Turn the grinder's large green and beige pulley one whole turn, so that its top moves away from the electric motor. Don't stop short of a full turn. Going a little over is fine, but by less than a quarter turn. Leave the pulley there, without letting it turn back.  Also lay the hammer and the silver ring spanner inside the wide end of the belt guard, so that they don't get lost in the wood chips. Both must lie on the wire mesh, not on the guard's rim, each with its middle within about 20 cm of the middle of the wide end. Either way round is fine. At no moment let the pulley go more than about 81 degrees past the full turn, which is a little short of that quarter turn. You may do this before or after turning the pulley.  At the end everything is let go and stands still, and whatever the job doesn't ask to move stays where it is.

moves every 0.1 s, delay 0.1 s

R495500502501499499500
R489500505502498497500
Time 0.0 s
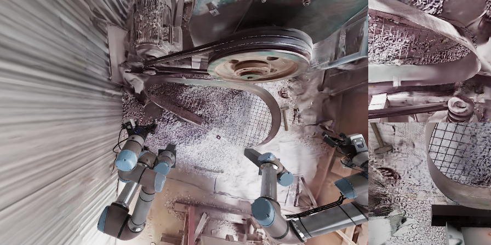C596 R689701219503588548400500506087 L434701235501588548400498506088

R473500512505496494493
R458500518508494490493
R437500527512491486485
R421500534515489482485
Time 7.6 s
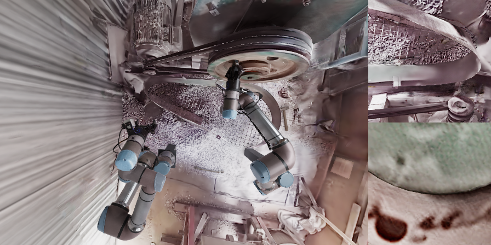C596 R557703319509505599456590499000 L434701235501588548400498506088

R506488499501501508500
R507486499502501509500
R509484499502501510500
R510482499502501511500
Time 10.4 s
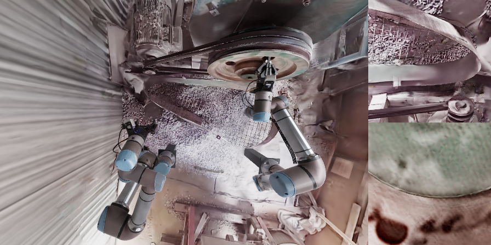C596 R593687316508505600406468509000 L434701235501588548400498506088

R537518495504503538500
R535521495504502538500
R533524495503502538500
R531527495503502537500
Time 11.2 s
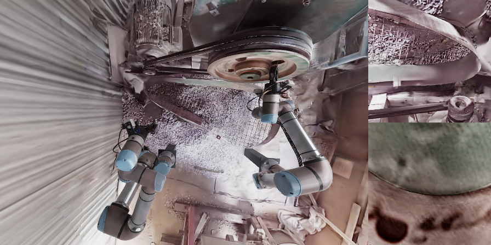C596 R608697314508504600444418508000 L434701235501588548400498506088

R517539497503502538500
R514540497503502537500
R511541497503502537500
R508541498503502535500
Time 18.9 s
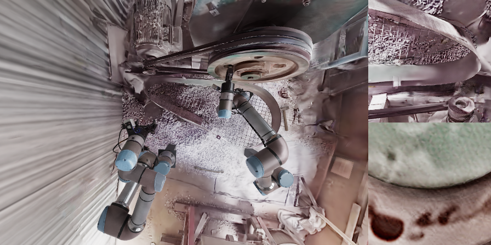C596 R555718319509506599503600494000 L434701235501588548400498506088

R506453499505502535500
R509457499505502533500
R511460499505502531500
R512465499504502528500
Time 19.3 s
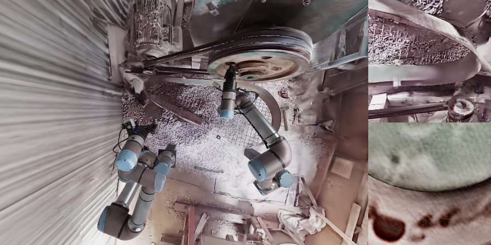C596 R555709319509506599474597497000 L434701235501588548400498506088

R512469499503502526500
R512473499503501523500
R511477499503501521500
R510481499502501519500
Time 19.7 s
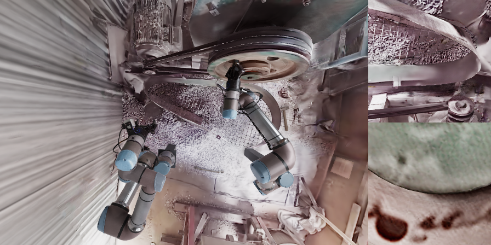C596 R558701319509505599454589500000 L434701235501588548400498506088

R510484499502501517500
R509486499501501514500
R508488499501500512500
R506490498501500510500
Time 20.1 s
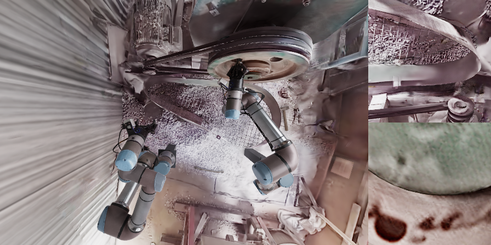C596 R560698319509505599441581501000 L434701235501588548400498506088

R505492498501500508500
R504493499501500505500
R503494499501500503500
R503495499
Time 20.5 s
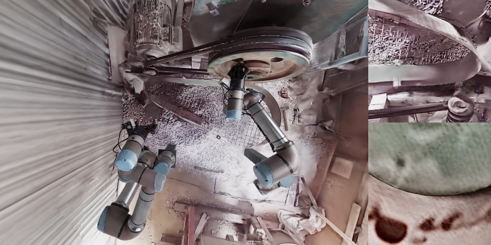C596 R561697319509505599436577501000 L434701235501588548400498506088

R503495499
R503495499
R503495499
R503495499
R502495499
R503495499
R502495499
R503495499
R503495499
R503495499
R500498498500501497500
R497502497500500493500
R495503489500500491500
R494503482500500491500
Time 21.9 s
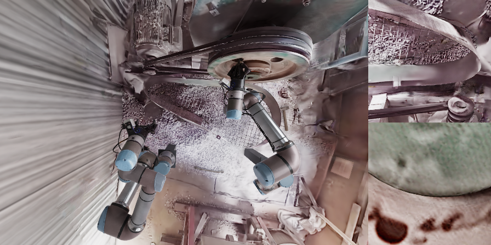C596 R561697319509505599437578501000 L434701235501588548400498506088

R493503465500500493500
R492501450499500495500
R499501433496501491500
R505504420493502487500
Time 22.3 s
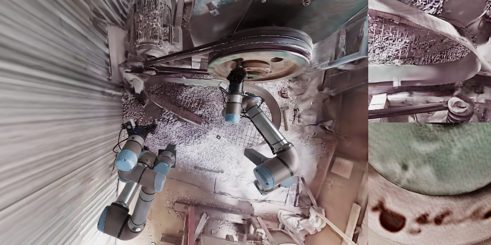C596 R560698312509505599443582501000 L434701235501588548400498506088

R518511411488502480500
R529517405485502475500
R546523409482501471500
R559528414480500470500
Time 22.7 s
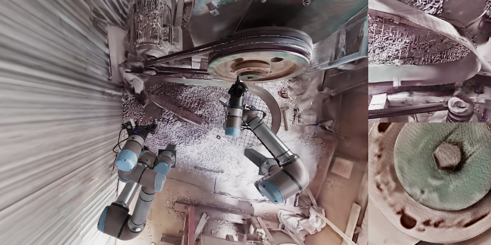C596 R563700292512512599455589494000 L434701235501588548400498506088

R574532427480498471514
R585534439480496473500
R594536450480494475507
R598537457480493476507
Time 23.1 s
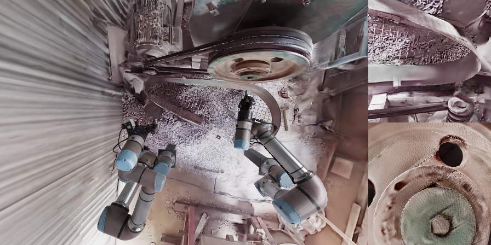C596 R580708274515525596479595479006 L434701235501588548400498506088

R600537461480493477500
R601538464480493478500
R602538465481493478504
R602538465481492479505
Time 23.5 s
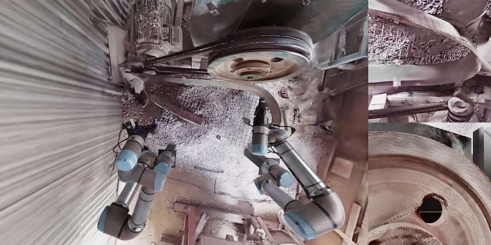C596 R604716265516537591499593462007 L434701235501588548400498506088

R602538465481492479508
R602537465480492479508
R602537465480492478506
R601537465480493478505
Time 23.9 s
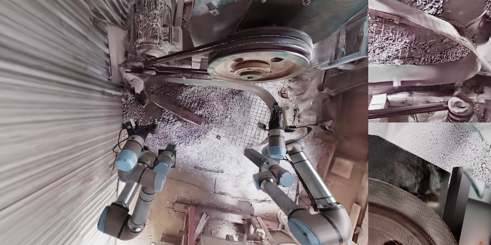C596 R629725258519548585519584449013 L434701235501588548400498506088

R601538466481493478505
R601538466481492479505
R600541467480492479505
R600543468480491480505
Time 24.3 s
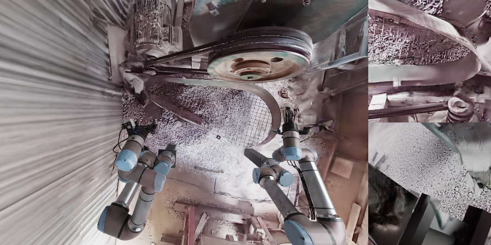C596 R654734250524558578537569438018 L434701235501588548400498506088

R598547470480490481506
R597550471480489482506
R595554474479487483507
R593558476479486484506
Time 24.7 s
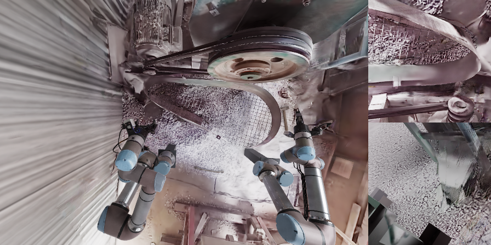C596 R678746244528566569552550431023 L434701235501588548400498506088

R590563478479485485506
R588567480479484486506
R585571483479482487506
R583575485479481488506
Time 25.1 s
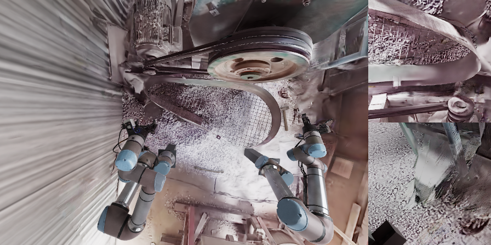C596 R701760239530574560566530431029 L434701235501588548400498506088

R579580488479480490507
R576583490479479491507
R572586494479478493507
R568589496479477495507
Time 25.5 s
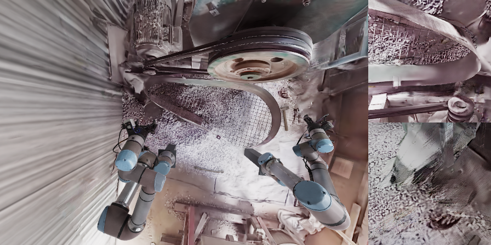C596 R720779236528581551579511439036 L434701235501588548400498506088

R564592498479477496507
R561595500479477498506
R558597502479476499507
R556599503478476499506
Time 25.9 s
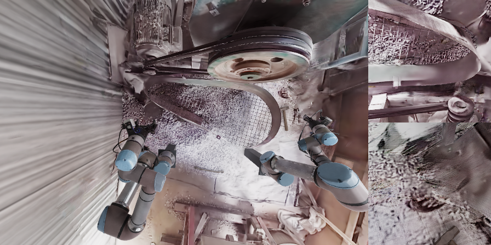C596 R736801236522589541589499455042 L434701235501588548400498506088

R554600504478476500507
R553601505478476500506
R551602505478477501506
R549603505479477501506
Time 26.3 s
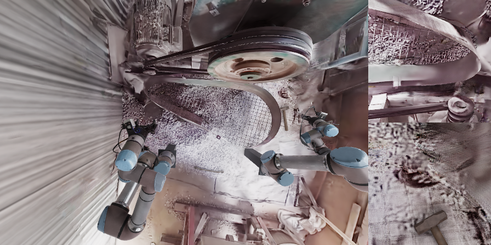C596 R750825237516595527596492474049 L434701235501588548400498506088

R545604504480478502505
R541606503482478502505
R534608503484479503500
R529609502486480504500
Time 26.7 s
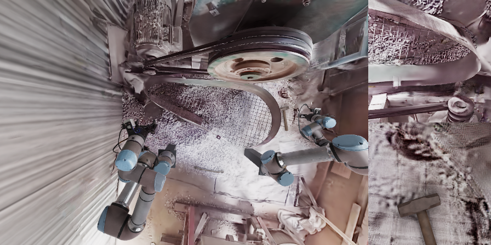C596 R761850239511599513599490494054 L434701235501588548400498506088

R521610502488482505500
R516610501490484506500
R510601500492486506500
R505591500494488506500
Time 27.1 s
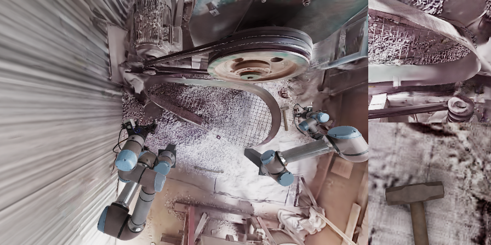C596 R767876239506600504599494511055 L434701235501588548400498506088

R502571499496491505500
R501554499497494504500
R500535499499496503500
R500520500
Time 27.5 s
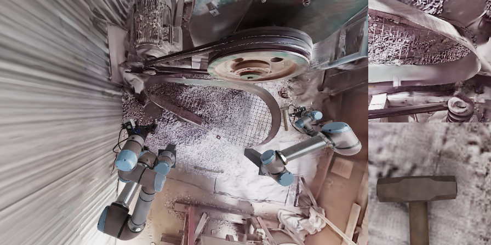C596 R768895239501600500598499519055 L434701235501588548400498506088

R500511500
R500505500
R500502500
hold
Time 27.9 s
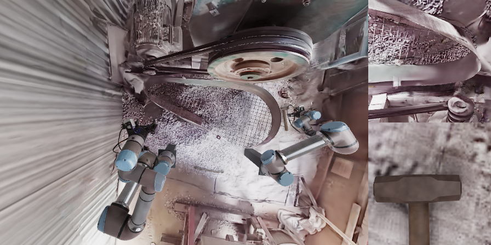C596 R768898239500600500598500520055 L434701235501588548400498506088

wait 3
R496502499
R492505497499499500500
R486515495499498499494
R481525493499497499494
R483534494500497499494
R487540496
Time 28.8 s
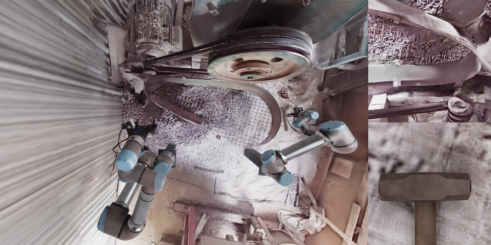C596 R766901238500600500598500522053 L434701235501588548400498506088

R492537498
R496532500
R497525500
R498520501
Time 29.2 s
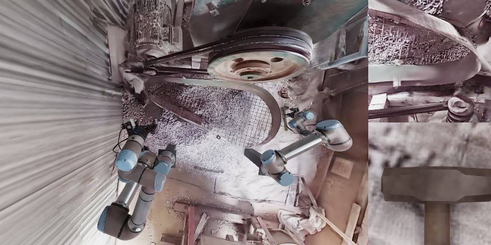C596 R763910237500600500597500523049 L434701235501588548400498506088

R499514501
R499509501
R500505501
R500502501
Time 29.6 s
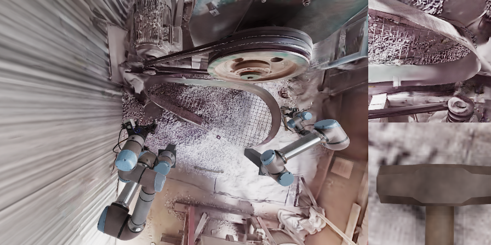C596 R763914237500600500597500523049 L434701235501588548400498506088

hold
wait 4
R500498500
R500497500
R500497500500500500460
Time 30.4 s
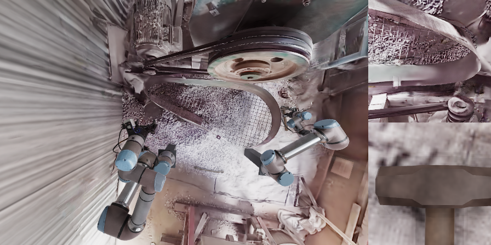C596 R763915237500600500597500523049 L434701235501588548400498506088

R500497500500500500460
R501497500500500500460
R501498500
R501499500500500500464
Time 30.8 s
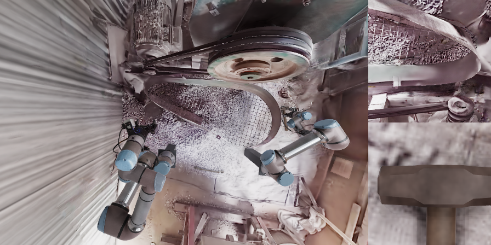C596 R763914237500600500597500523031 L434701235501588548400498506088

R500499500500500500472
R501499500500500500472
R501499500500500500472
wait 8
R500495500
R500489500
R500475500
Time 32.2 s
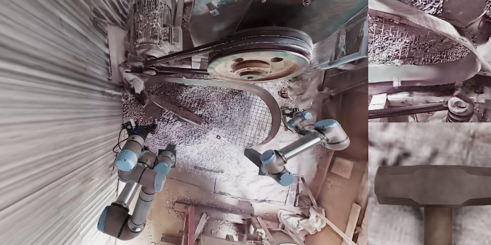C596 R763914237500600500597500523028 L434701235501588548400498506088

R499464500
R499445500
R499430500
R498414500
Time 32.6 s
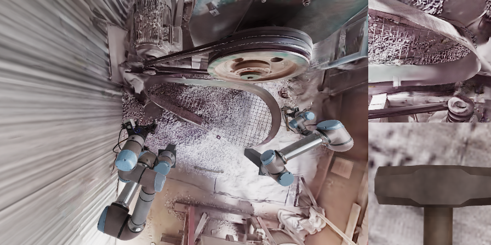C596 R763905237500600500597500523028 L434701235501588548400498506088

R498402499499498500490
R496394499499495501490
R495389499498491501490
R493387499498487501490
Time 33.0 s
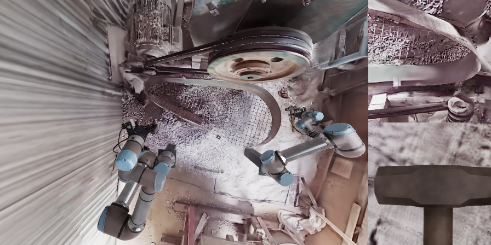C596 R764883237500600500597500525028 L434701235501588548400498506088

R492386498498484502490
R491385498497481502490
R491385498497480502490
R490385498497479502490
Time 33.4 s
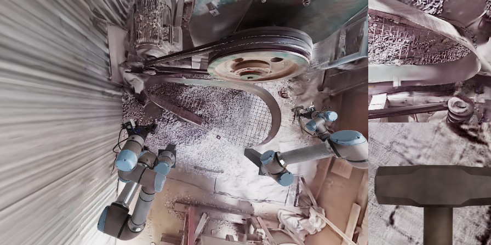C596 R762855237499600498593502536028 L434701235501588548400498506088

R489385499497478502490
R483387500496477502490
R478388502496476502490
R465392505496474502490
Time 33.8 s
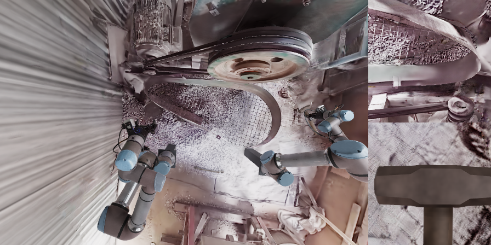C596 R760828237498600495585504552028 L434701235501588548400498506088

R455396509496473502490
R439408513496472502490
R426419517496471502490
R412437521496472502490
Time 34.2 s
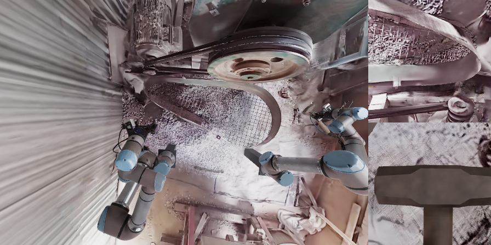C596 R750803239498600491571508570028 L434701235501588548400498506088

R403451524496472502490
R396468526496474502490
R392480527496475502490
R390491527496476502490
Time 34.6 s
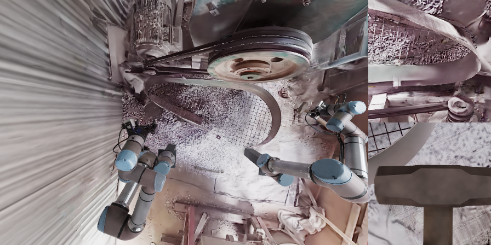C596 R728790245499599488553511584028 L434701235501588548400498506088

R388497527496477502490
R388501527496477502490
R388503527497478502490
R388508525497478502490
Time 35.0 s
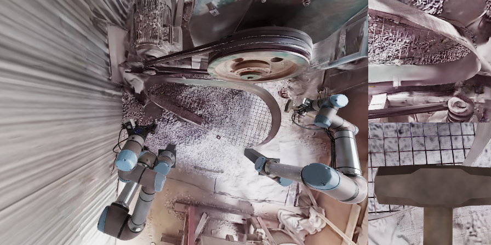C596 R702788252500599485536514592028 L434701235501588548400498506088

R387513522496478502490
R387520517496478502490
R388527511496477502490
R390535504496477502490
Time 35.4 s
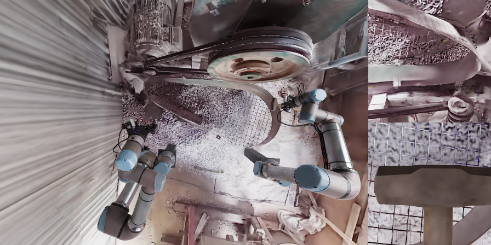C596 R675790257501598482518517597028 L434701235501588548400498506088

R392542497497477502490
R397550490497477502490
R400557484497477502490
R404562478496478502490
